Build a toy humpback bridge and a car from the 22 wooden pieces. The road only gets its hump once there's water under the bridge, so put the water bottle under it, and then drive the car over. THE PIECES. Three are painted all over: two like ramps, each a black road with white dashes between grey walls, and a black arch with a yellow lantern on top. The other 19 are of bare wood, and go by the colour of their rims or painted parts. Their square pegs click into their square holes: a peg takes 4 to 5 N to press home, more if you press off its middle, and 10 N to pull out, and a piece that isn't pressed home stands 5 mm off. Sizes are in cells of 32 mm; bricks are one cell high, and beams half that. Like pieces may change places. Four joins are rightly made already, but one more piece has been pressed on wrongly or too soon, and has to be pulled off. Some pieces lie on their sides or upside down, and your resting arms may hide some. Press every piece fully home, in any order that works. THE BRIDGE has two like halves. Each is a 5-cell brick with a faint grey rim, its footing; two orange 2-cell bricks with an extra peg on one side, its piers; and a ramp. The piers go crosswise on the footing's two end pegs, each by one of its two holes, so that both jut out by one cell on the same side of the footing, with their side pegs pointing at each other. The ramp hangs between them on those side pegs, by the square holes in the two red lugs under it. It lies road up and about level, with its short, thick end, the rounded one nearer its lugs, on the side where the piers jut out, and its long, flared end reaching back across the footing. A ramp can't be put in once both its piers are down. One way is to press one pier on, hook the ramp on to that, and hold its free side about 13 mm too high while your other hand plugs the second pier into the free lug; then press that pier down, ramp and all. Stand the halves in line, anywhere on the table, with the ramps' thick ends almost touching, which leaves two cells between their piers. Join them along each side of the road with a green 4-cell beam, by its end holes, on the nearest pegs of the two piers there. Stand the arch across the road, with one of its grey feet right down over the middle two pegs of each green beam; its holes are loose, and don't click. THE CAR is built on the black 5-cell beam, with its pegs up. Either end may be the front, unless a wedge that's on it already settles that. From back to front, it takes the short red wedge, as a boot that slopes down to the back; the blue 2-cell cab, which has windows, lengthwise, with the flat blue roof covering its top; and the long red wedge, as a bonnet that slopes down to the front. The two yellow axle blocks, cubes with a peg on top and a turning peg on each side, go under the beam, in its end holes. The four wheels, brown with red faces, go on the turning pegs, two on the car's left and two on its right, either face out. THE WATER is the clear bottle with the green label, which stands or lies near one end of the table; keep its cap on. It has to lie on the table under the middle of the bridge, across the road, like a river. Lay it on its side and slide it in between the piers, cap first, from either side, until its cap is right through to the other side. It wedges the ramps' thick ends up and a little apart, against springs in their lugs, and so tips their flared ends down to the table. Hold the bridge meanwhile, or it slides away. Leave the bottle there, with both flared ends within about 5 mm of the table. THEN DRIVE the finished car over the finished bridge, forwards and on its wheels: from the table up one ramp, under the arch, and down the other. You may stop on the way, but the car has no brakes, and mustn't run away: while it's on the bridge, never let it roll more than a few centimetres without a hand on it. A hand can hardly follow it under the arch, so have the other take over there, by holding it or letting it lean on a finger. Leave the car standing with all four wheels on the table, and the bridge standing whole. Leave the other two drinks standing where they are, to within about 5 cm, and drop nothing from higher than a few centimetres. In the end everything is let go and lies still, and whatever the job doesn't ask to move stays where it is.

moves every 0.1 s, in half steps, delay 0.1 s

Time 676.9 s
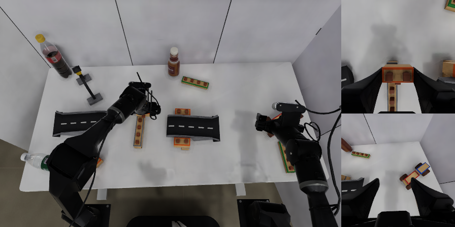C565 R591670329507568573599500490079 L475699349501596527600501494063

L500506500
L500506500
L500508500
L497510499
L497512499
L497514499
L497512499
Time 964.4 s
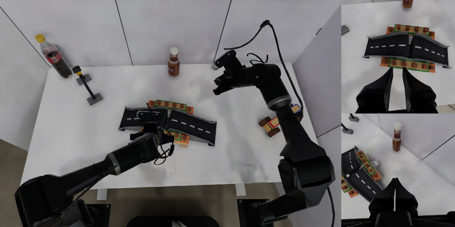C565 R547664361464581546576496565000 L487683320501587550600501495023

R570486476508532503500 L451472565504482498508
R569488472508532503500 L449482566504482498507
R570488469508532503500 L446486569504480498500
R569490468508534503500 L442486569504480498500
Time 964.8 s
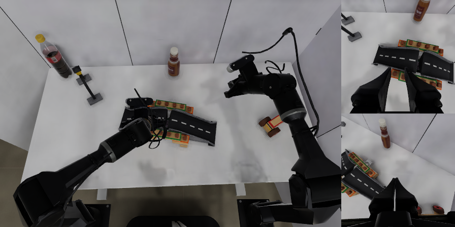C565 R558662356472580553586497551000 L479679331496585552600501506031

R568492466508534503500 L441486567506482498500
R567494464508534503500 L440486565506482500500
R566496460508534503500 L439484564508482499500
R562500457510532503500 L437484562508484499500
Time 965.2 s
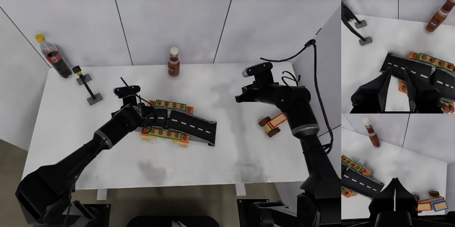C565 R569660350482578559594497533000 L468678341489584552598502519031

R562502457510532503500 L434482561508484499500
R560510456510532504500 L430482561509484501500
R558518457512532504500 L428482557509484501500
R555522456512530504500 L427482554509486501500
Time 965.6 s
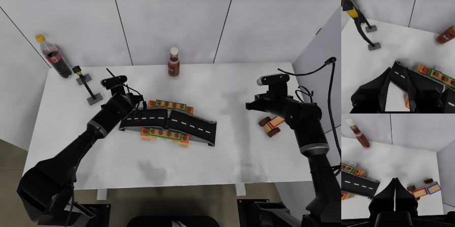C565 R579662342492576564599498515000 L457677350483583553596501529031

R548526459512528504500 L424486552510486503500
R542526461512526504500 L423492549510484503500
R538528465512524502500 L424496546510484503500
R533524469510520503500 L424508542510486503500
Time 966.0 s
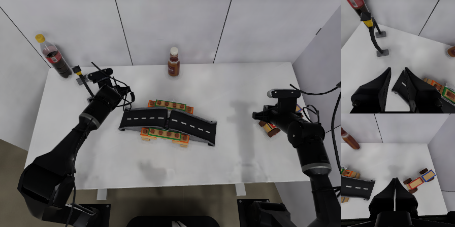C565 R587666334501573568600500499000 L444677357476581553592502539031

R528520473510516503500 L425516539510486503500
R523518476509512501500 L428522536510486503500
R512510487509508501500 L453518521504490500500
R505504496506504500500 L459520517504492500500
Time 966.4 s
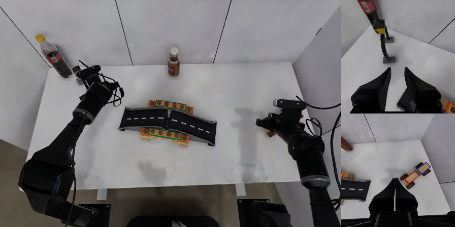C565 R591670330506571570599502490000 L432680362470579554589502546031

L462520513504494500500
L462520513504494500500
L463518511503494501500
L471512509
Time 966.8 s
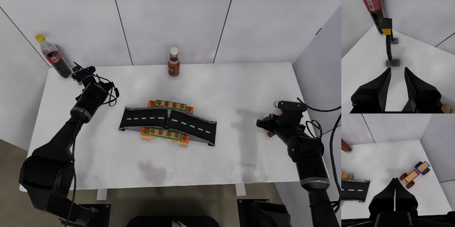C565 R592670329507571570599502488000 L426683364467578554587502550031

L477510507
L481508508502498499500
L481508506
L481508506503496501500
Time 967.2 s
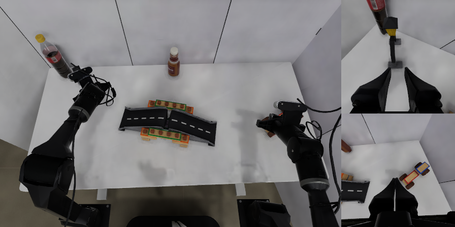C565 R592670329507570571599501488000 L423685365466578553586502551031

L481508506
L483508505
L486504503
L493502503
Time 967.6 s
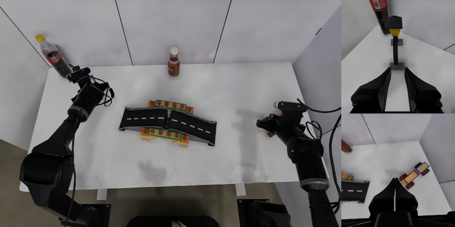C565 R592670329507570572599501488000 L420687365465577553585503553031

L494500502
L497500503
L496500502
L496500502
L496500502
L497498503
L497498503
L497498503
L497498503
L496498502
L496498502
hold
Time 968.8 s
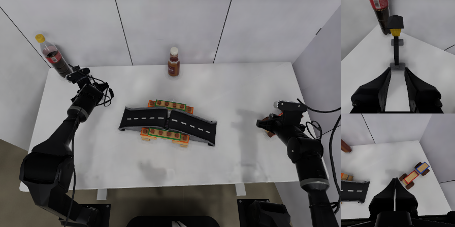C565 R592670329507570572599501488000 L420687366465577553585502553032

hold
hold
L489510511
L482520518500498500500
L482520520
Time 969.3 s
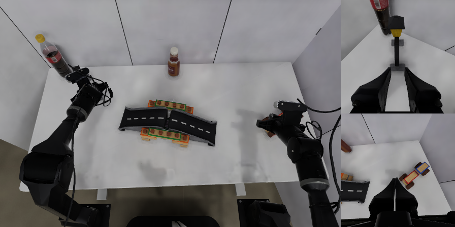C565 R592670329507570572599501488000 L419688366465577553585502553032

L488520518
L492514518
L496512517504498498500
L496506512
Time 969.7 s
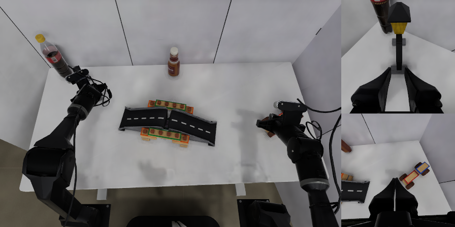C565 R592670329507570572599501488000 L417693368464578552584503553032

L498506512
L496506512
L496508512
L495508513
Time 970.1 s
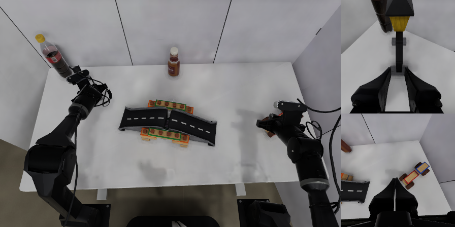C565 R592670329507570572599501488000 L416695369464578552584503554032

L496506512
L499502509
L500496506
L500494506
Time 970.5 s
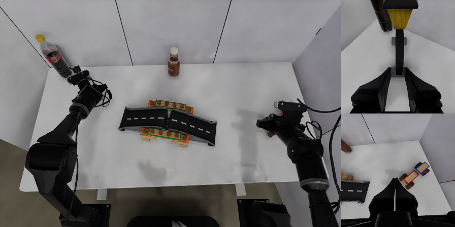C565 R592670329507570572599501488000 L415697370464578552584503554032

L500494506
L500494506
L500494506
L500494506
L500494504
L499494503
hold
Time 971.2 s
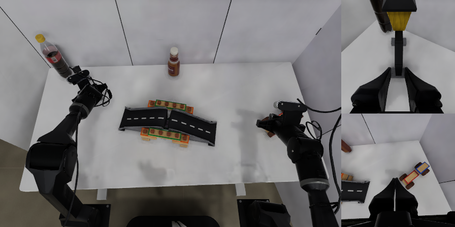C565 R592670329507570572599501488000 L415697370464577552584502554032

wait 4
L501498502500500500468
L501498502500500500468
L500500500500500500483
L502500499498500501490
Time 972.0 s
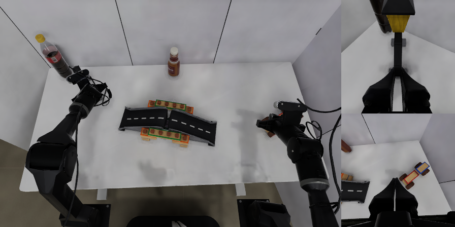C565 R592670329507570572599501488000 L415696371464577553584502554011

L502500499498500501490
L501500497498500501490
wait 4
L503476497
L505452496500502500490
L532444493500508500490
L559444491502512499490
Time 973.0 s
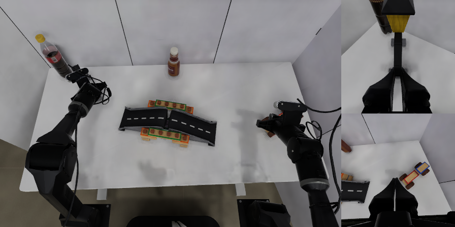C565 R592670329507570572599501488000 L415693370464578552584503554011

L571454493503514501490
L578458490503516501490
L578460485502516499490
L579458483502516499490
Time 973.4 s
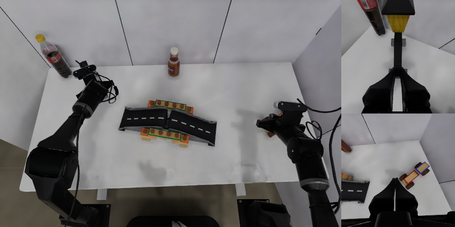C565 R592670329507570572599501488000 L426687369468577554588503547011

L580458478502518499490
L580456474502518499490
L577458473502518499490
L579458470502518499490
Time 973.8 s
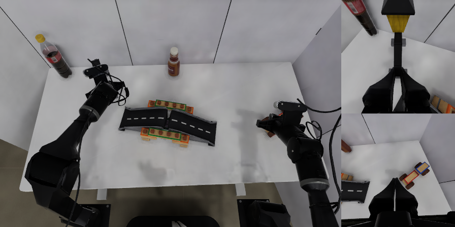C565 R592670329507570572599501488000 L439682366473577557592503538011

L579458466502518499490
L576460465502518499490
L575460461501518497490
L575462456501518497490
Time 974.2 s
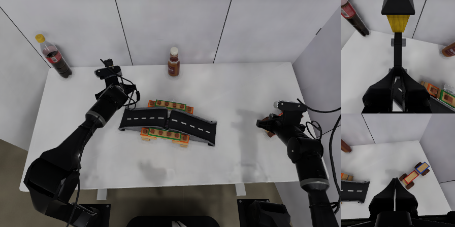C565 R592670329507570572599501488000 L451676361479577560596503529011

L571466456501518497490
L571472452501520497490
L571476447502520499490
L569482446500520500490
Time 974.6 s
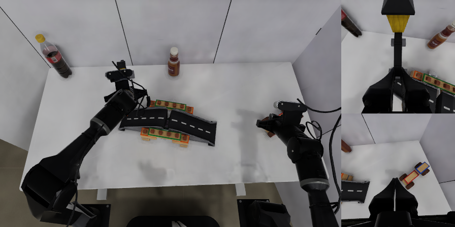C565 R592670329507570572599501488000 L463671354487577562598502518011

L565490441500520500490
L561494436500520500490
L559494437500518500490
L557494434500520500490
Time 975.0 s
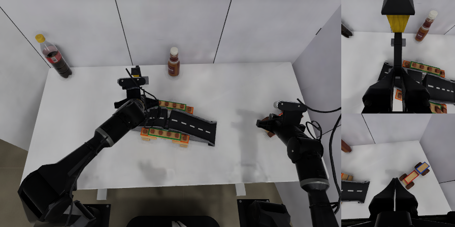C565 R592670329507570572599501488000 L475669345495578563600502506011

L555492432500520500490
L548494437501520502490
L539494443503516501490
L530496451503514501490
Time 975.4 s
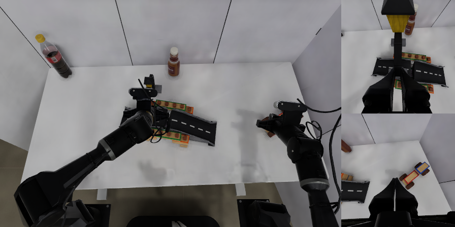C565 R592670329507570572599501488000 L485668335503578563600501494011

L522496459503510501490
L517496467501508502490
L510496477
L505498481500504500490
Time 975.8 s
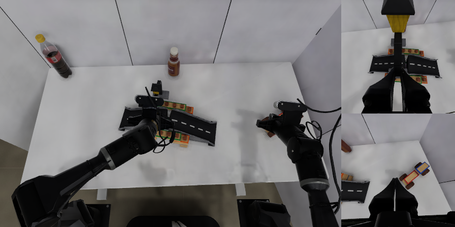C565 R592670329507570572599501488000 L489668329507578563599501488011

L505498481502504499490
L505498481502506499490
L507498480
L508498482503506501490
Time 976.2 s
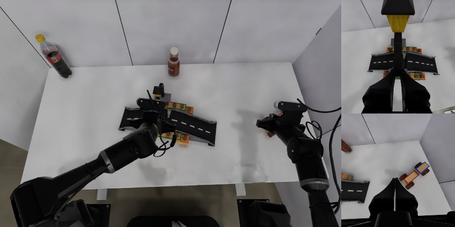C565 R592670329507570572599501488000 L491668326508578562599501485011

L508498484
L502498488
L498498494
L496498495
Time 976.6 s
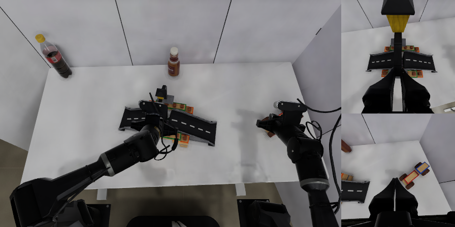C565 R592670329507570572599501488000 L492667324510578562599501483011

L495500498
L495500498
L495500498
L497498497
L497498497
L497498497
hold
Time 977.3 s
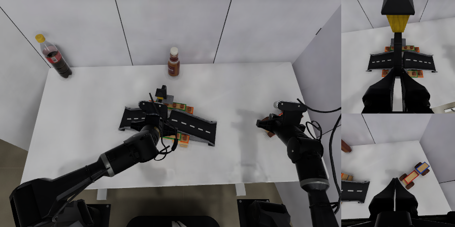C565 R592670329507570572599501488000 L492667324510577563599501483011

hold
hold
hold
hold
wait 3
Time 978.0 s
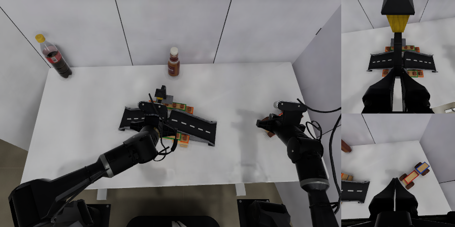C565 R592670329507570572599501488000 L492667324509577563599502483011

L508502499
L516504498
L523506499
L528508499
L529508501501500497490
